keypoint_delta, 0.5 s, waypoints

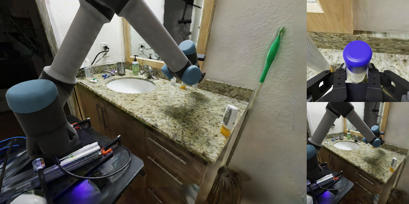R 282 242 813, 44 71 56, 79 -1 -61, 33. Camera 328, 1 45 89, 100 -2 0

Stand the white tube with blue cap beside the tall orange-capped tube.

R514531521522500484480501516
